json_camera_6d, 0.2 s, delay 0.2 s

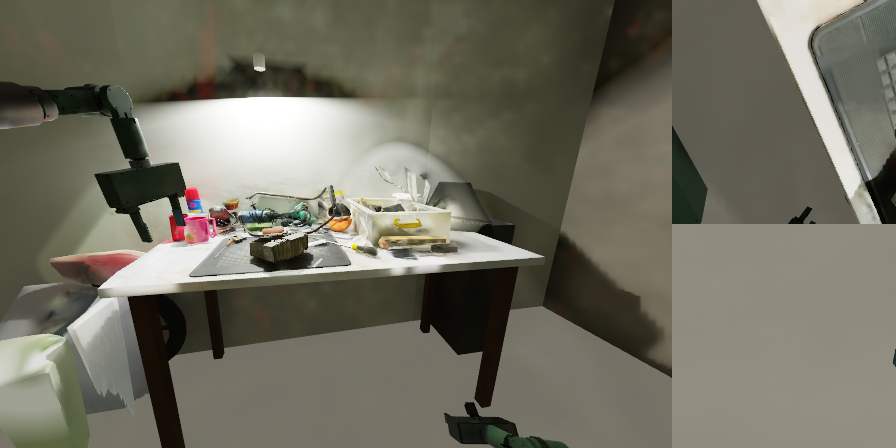R 403 624 732, 1 49 87, 100 0 -2, 86. L -428 12 568, 4 92 39, 25 -39 89, 86. Base. Camera 301, 0 -97 -23
{"right": {"position": [0.403, 0.624, 0.732], "rotation": [0.007, -0.873, 0.487, 1.000, -0.001, -0.016], "gripper": 0.086}, "left": {"position": [-0.428, 0.012, 0.568], "rotation": [-0.967, -0.059, 0.246, 0.249, -0.387, 0.888], "gripper": 0.086}, "base": [0.000, 0.000, 0.000]}

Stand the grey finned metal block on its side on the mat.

{"right": {"position": [0.403, 0.624, 0.732], "rotation": [0.007, -0.873, 0.487, 1.000, -0.001, -0.017], "gripper": 0.086}, "left": {"position": [-0.428, 0.012, 0.568], "rotation": [-0.967, -0.059, 0.246, 0.249, -0.387, 0.888], "gripper": 0.086}, "base": [0.019, 0.003, -0.040]}
